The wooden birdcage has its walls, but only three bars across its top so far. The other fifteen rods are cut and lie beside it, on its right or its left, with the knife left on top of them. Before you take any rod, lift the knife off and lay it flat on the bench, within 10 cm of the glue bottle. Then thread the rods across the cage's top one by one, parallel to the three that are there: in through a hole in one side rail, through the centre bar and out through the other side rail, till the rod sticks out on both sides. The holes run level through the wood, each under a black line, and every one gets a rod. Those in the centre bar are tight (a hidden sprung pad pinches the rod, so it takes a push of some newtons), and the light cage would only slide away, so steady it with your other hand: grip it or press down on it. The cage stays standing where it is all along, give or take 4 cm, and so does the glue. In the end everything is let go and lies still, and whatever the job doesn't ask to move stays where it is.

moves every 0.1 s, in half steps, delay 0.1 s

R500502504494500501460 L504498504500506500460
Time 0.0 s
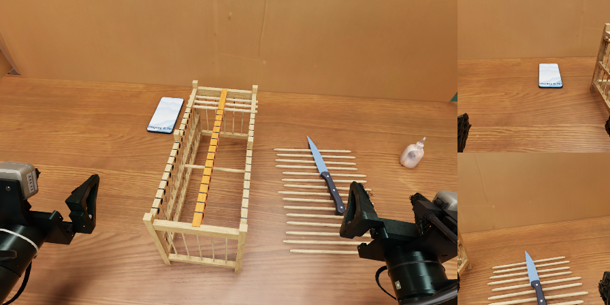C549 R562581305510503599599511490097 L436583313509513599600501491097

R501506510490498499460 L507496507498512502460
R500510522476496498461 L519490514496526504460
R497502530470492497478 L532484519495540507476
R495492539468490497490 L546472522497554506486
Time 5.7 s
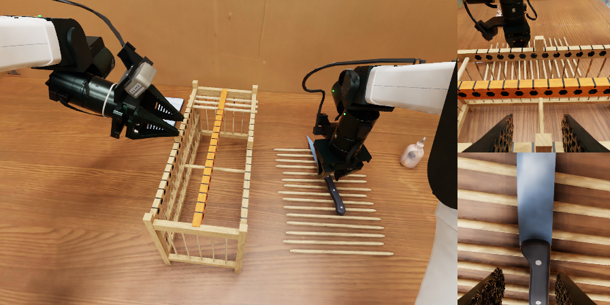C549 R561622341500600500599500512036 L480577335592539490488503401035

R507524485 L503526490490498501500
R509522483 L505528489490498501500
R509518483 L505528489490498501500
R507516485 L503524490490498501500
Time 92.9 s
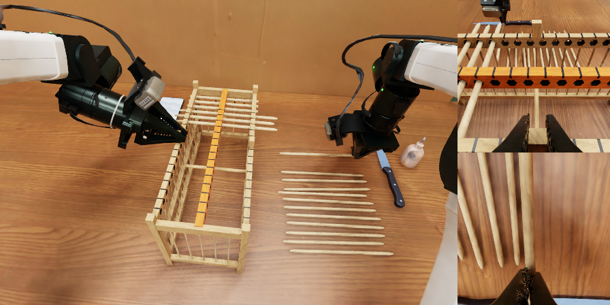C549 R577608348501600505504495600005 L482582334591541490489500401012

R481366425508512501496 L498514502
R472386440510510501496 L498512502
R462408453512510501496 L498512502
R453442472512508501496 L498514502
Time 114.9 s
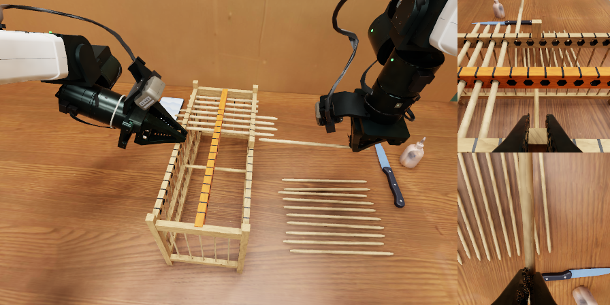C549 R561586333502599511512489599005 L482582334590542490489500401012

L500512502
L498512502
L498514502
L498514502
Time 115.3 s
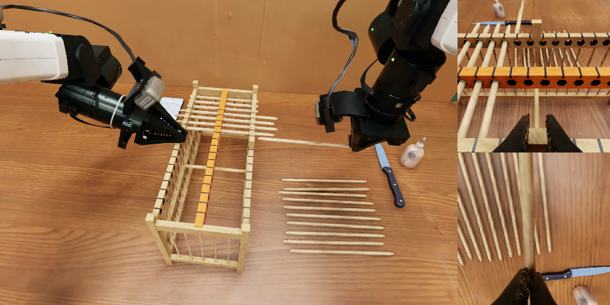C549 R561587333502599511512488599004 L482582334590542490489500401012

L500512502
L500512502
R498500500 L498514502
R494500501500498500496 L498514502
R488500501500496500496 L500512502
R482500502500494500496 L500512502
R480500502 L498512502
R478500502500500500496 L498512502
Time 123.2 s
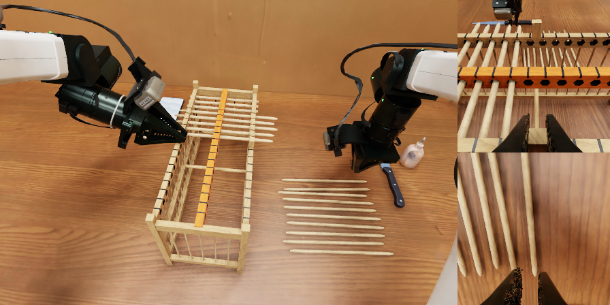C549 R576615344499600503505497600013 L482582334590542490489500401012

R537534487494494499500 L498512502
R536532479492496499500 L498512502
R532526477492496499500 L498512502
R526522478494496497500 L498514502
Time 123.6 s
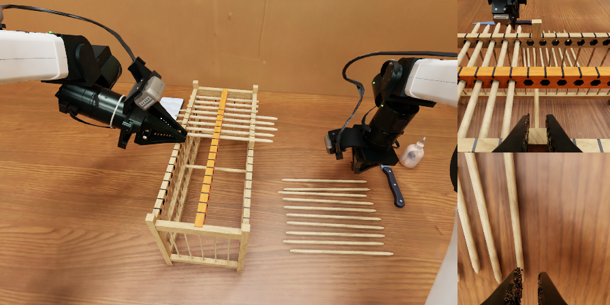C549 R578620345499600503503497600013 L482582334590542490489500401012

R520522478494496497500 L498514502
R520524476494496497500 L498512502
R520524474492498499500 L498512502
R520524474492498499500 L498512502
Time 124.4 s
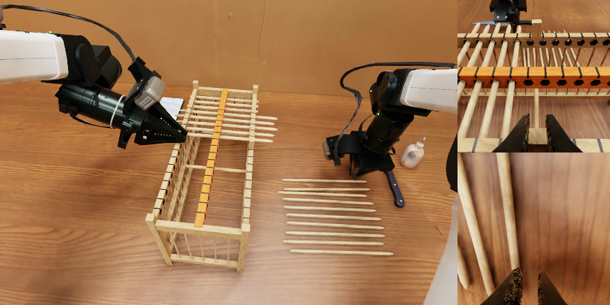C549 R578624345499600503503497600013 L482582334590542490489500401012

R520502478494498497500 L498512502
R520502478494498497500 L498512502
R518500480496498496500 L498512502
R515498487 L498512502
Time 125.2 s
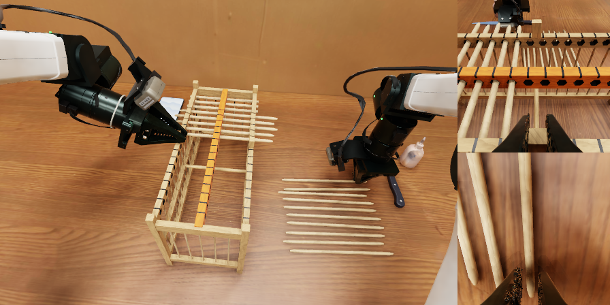C549 R580626342500600501501499600013 L482582334590542490489500401012

R502492502 L498512502
R500492502 L498514502
R500492502 L498512502
R500492502 L500512502
R500492502 L498512502
R500494502 L498512502
L498512502
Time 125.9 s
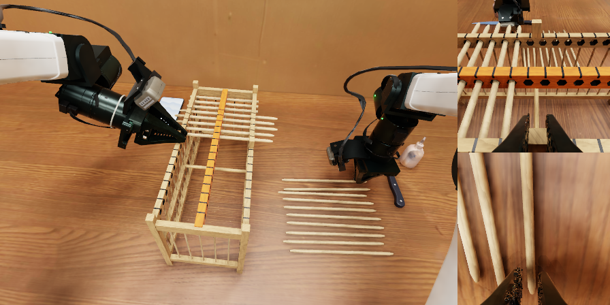C549 R581625342500600501501499600013 L482582334590542490489500401012

L498512502
L498512502
R500506500498500500500 L498514502
R500512500 L498512502
R500512500 L498512502
R500518498496500502500 L498512502
R500524496494500503500 L498512502
R500524496494500503500 L498512502
R498522496494500501500 L498512502
R498522496494500501500 L498512502
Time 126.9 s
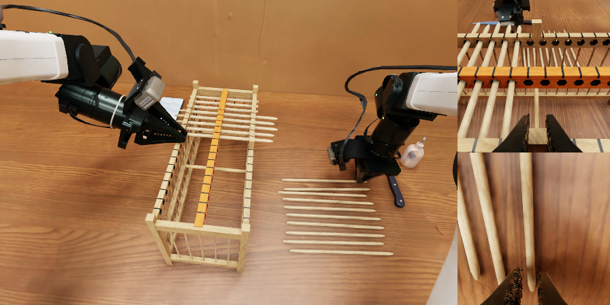C549 R581625342500600501502499600013 L482582334590542490489500401012

R498522496494500501500 L498514502
R498522496494500503500 L498512502
R498522496494500503500 L498512502
R498522496 L498512502
R498518498 L500512502
R498510500 L498512502
L500512502
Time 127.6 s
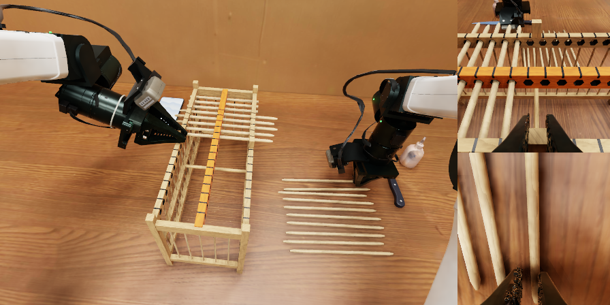C549 R581628341500600499502501600013 L482582334590542490489500401012

L498512502
L498512502
L498512502
L498512502
L498512502
R502498504 L498512502
R500498504 L498512502
R500498504 L498514502
L498512502
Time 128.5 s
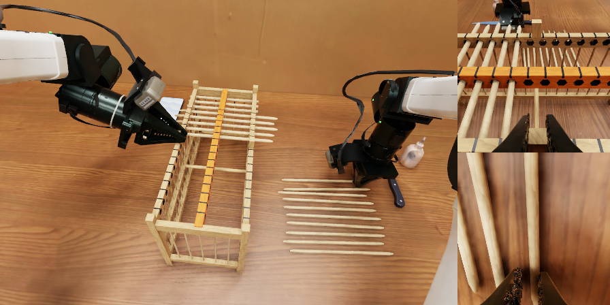C549 R581628342500600499502501600013 L482582334590542490489500401012

L498512502
L500512502
L498512502
L498512502
R500500500500500500487 L498512502
R500500500500500500487 L498512502
L498512502
L498512502
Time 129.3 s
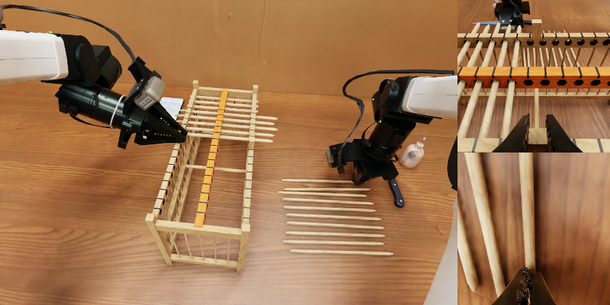C549 R581628342500600499502501600004 L482582334590542490489500401012

L498512502
R503478506506500497496 L498512502
R503458512512500497496 L498512502
R506436518518500494496 L498512502
R506412522524500494496 L498512502
R498390502520502494496 L498514502
R488382481514504497496 L498512502
R480374458506508499496 L498512502
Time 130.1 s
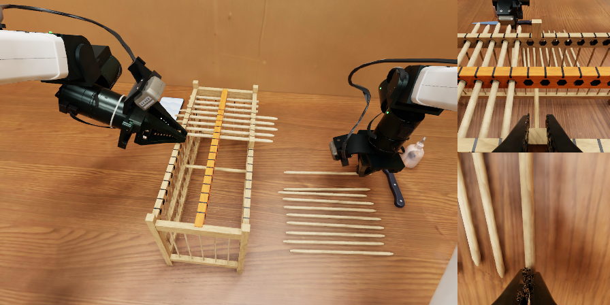C549 R581617342501600504502496600004 L482582334590542490489500401012

R473370446504510500496 L498514502
R469364445504510500496 L498514502
R465362447506510499496 L498512502
R458386462510508499496 L498514502
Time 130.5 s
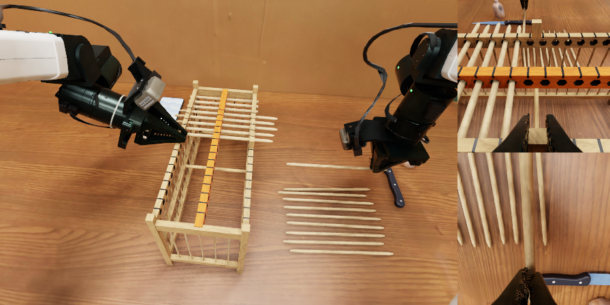C549 R577598331500600499508501600005 L482582334590542490489500401012

R451410474512506499496 L498512502
R445444489512504499496 L498512502
R447464497512504499496 L498512502
R454474498512504499496 L498512502
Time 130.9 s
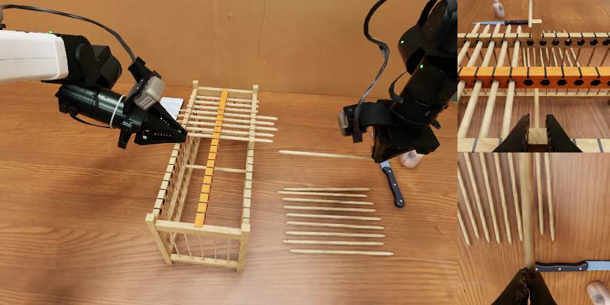C549 R569589329500600503509497600005 L482582334590542490489500401012

R469478493508504499496 L500512502
R473484490508504499496 L500512502
R475488490506504499496 L498512502
R473490488506502499496 L498512502
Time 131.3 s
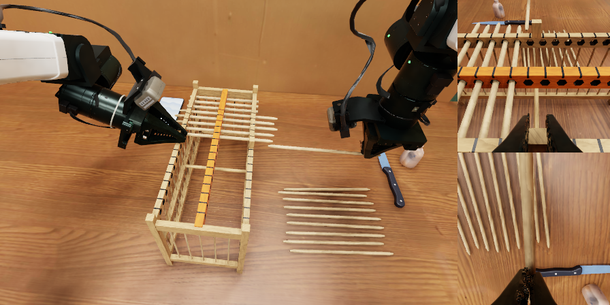C549 R565588330501600506511494599005 L482582334590542490489500401012

R479490488 L498512502
R481490488 L498512502
R481490488504502500496 L498512502
R477490490506502499496 L498512502
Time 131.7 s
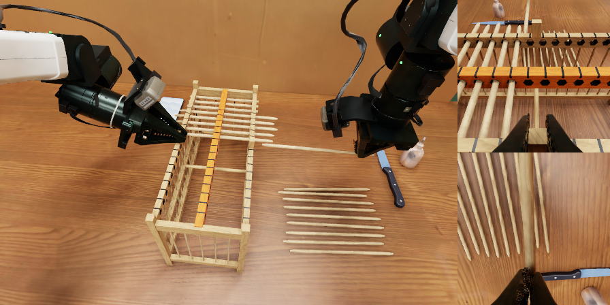C549 R563588330501600507511493599005 L482582334590542490489500401012

R481490490506502497496 L498512502
R487488487 L498512502
R493488487 L498512502
R495490486 L500512502
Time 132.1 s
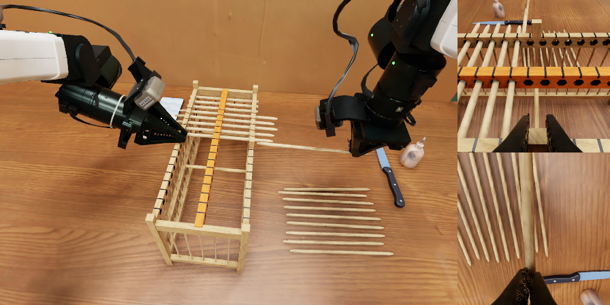C549 R561588331501600508512492599005 L482582334590542490489500401012

R495490486 L498512502
R495490486 L498512502
R495490490 L498512502
R495496494 L498512502
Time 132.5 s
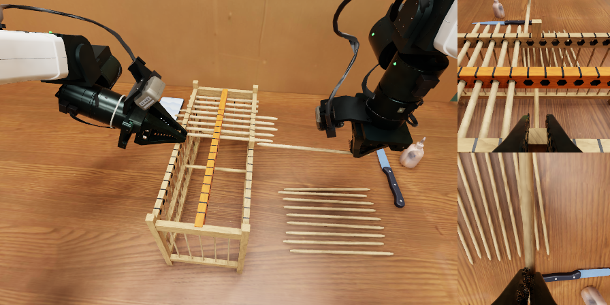C549 R561586329502600509512491599005 L482582334590542490489500401012

R498500496 L500512502
L498514502
L498514502
L498512502
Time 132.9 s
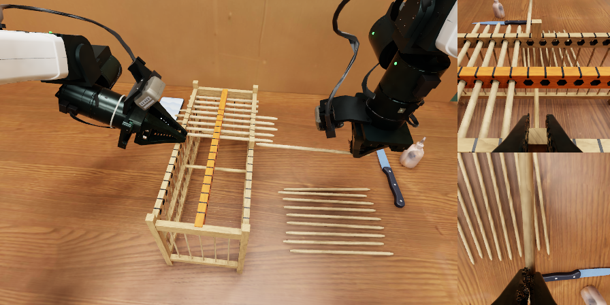C549 R560586329502600509512491599005 L482582334590542490489500401012

L500512502
L498512502
R498500500 L498514502
R496500500 L500512502
R490500501500496500496 L500512502
R484500499 L498512502
R478500500 L498512502
R478500500 L498512502
R472502503 L500512502
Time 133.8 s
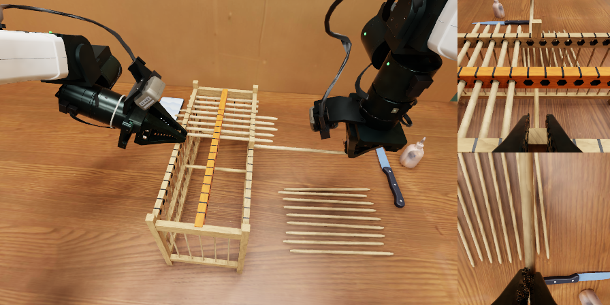C549 R557586329502600509510491599005 L482582334590542490489500401012

R466502505 L498512502
R458504506 L498514502
R454506506 L500512502
R453506508 L498512502
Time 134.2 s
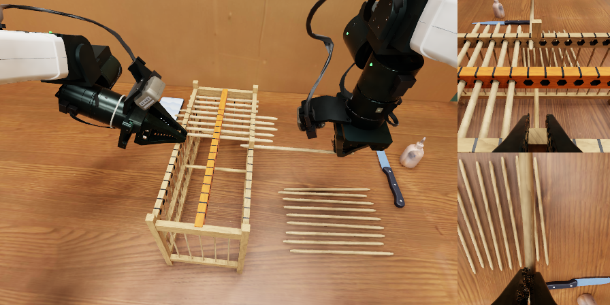C549 R551586329503599510510490599005 L482582334590542490489500401012

R455506508 L498512502
R467506509 L500512502
R469506511 L498514502
R469506511 L498512502
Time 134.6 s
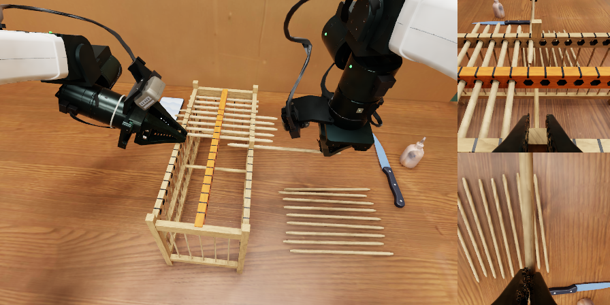C549 R546586329503599511511489599005 L482582334590542490489500401012

R467506513 L498512502
R475506512 L498514502
R477506512 L500512502
R477506512 L498512502
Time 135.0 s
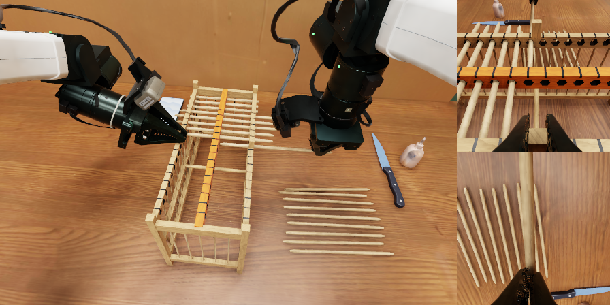C549 R542586330503599511511489599005 L482582334590542490489500401012

R475506512 L498512502
R475504512 L498512502
R481504512 L500512502
R487506511 L498512502
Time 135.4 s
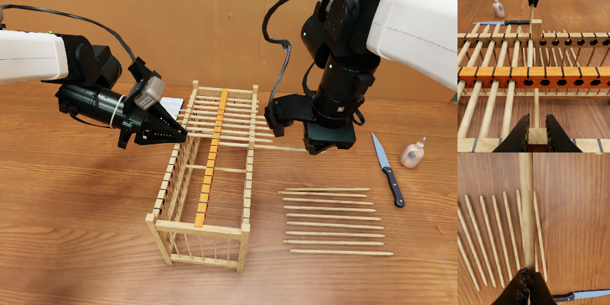C549 R540586330503599512510488599005 L482582334590542490489500401012

R489506511 L498512502
R489506511 L500514502
R489506509 L498512502
R489506511 L498512502
R489506507 L498512502
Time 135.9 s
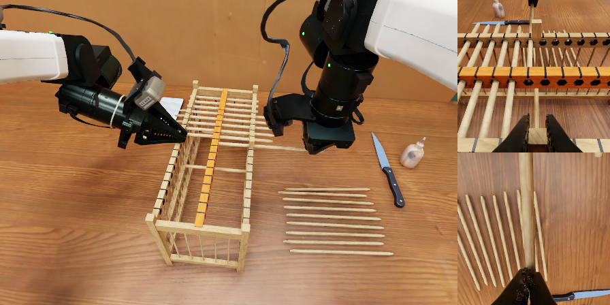C549 R540586331504599510510489599005 L482582334590542490489500401012

R490508505 L500512502
R492506503 L498512502
R492506503 L498512502
R494504503 L498512502
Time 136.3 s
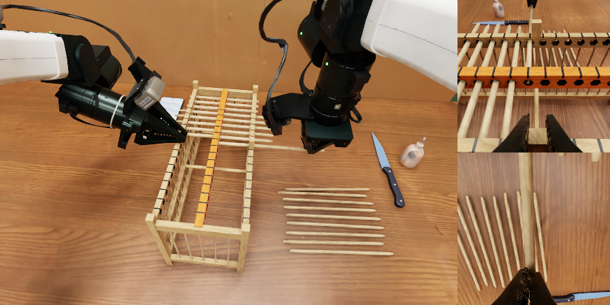C549 R540587331503600509510490599004 L482582334590542490489500401012

R496502500 L498512502
L498512502
L500512502
L498512502
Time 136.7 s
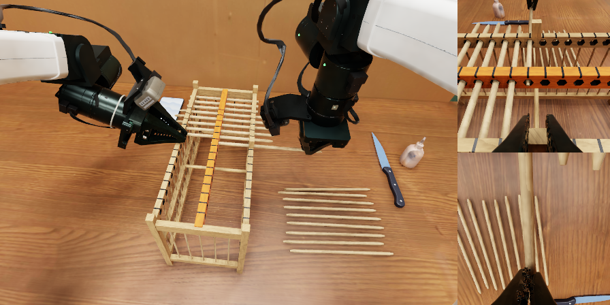C549 R539587331503600509510491599004 L482582334590542490489500401012

L498512502
R494500501 L500512502
R486500501500498502496 L500512502
R470502501 L498512502
R460502502 L498514502
R452500504 L498512502
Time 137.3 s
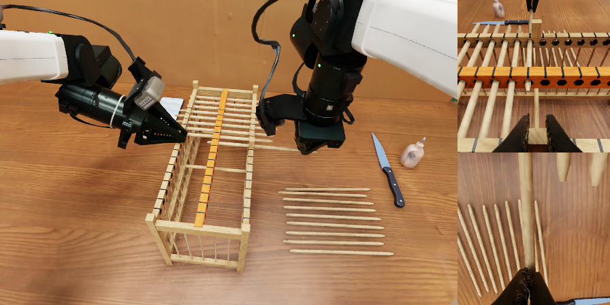C549 R534588331502600510510490599005 L482582334590542490489500401012

R452500502 L500514502
R452500502 L498512502
R452500502 L498512502
R450500505 L498512502
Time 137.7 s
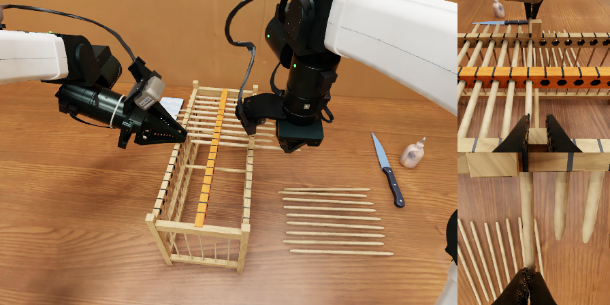C549 R528587332502599510509490599005 L482582334590542490489500401012

R450500505 L498512502
R450500505 L498512502
R448500505 L500512502
R456500504 L500512502
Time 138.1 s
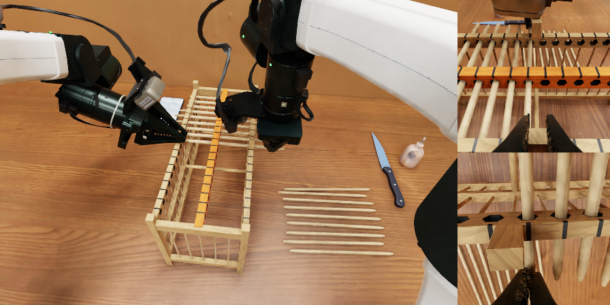C549 R520588333503600509510490599005 L482582334590542490489500401012

R464500505 L498512502
R478500504 L498512502
R480500502 L500512502
R494500503502500504514 L500512502
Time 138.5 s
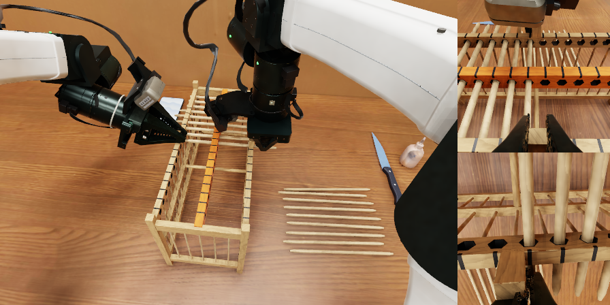C549 R518587333503600509510491599005 L482582334590542490489500401012

R510500499502500504510 L500512502
R538500495500500502506 L500512502
R567500488 L500512502
R583498484 L500512502
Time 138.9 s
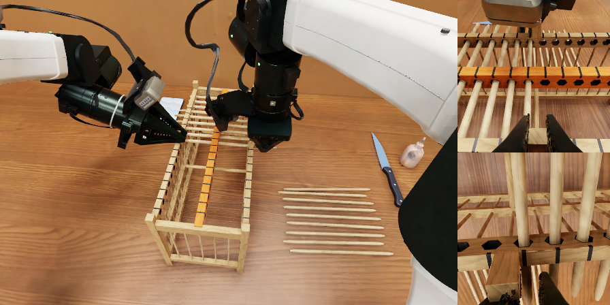C549 R520589333502600509511491599014 L482582334590542490489500401012

R597496489500494496500 L500512502
R598498495504492496500 L500512502
R598508495502490496500 L500512502
R598518493498488496500 L500512502
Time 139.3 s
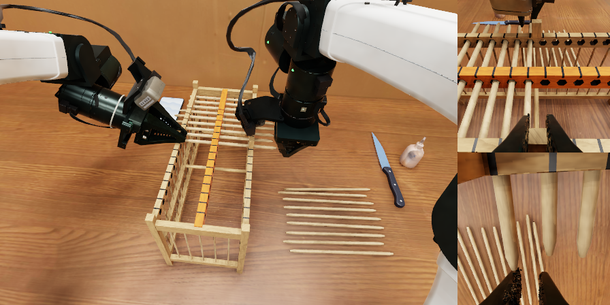C549 R535593334502600507513493599014 L482582334590542490489500401012

R596520493498486496500 L500512502
R594520493498486498500 L500512502
R594522491498486498500 L500512502
R592524492498486498500 L500512502
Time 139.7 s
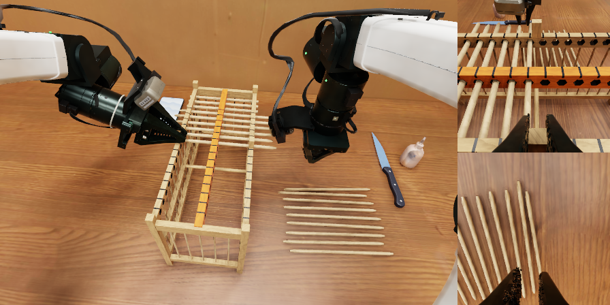C549 R547598336501600506511494599014 L482582334590542490489500401012

R589528490496486496500 L500512502
R589532490494484497500 L500512502
R589540490492484497500 L500512502
R589550490490486499500 L500512502
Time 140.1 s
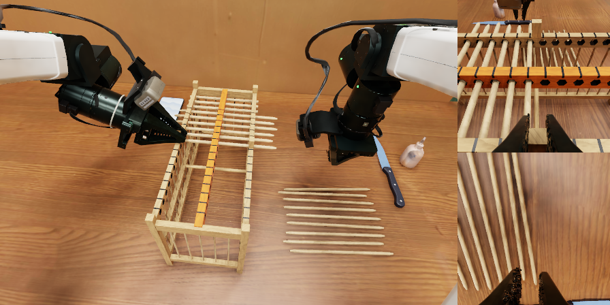C549 R560602338501600507508492599014 L482582334590542490489500401012

R589552488488486499500 L500512502
R587550486490486499500 L500512502
R585546488490486499500 L500512502
R559532487492486499500 L500512502
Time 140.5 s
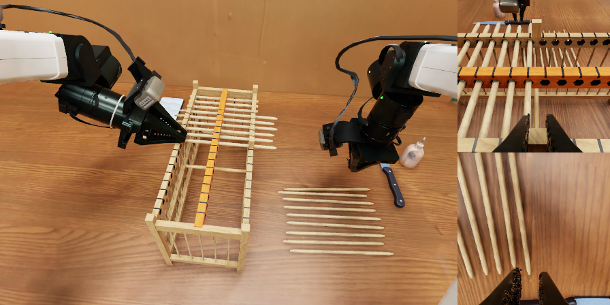C549 R574611338500600503506497600014 L482582334590542490489500401012

R545536488494488499500 L500512502
R537534493498490498500 L500512502
R533540487494492499500 L500512502
R530544477490494499500 L500512502
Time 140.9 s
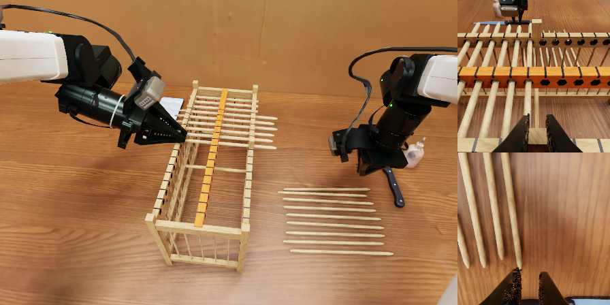C549 R578615340500600505503495600014 L482582334590542490489500401012

R530540475490494499500 L500512502
R526530476492494499500 L500512502
R520526476492496499500 L500512502
R516526476492496499500 L500512502
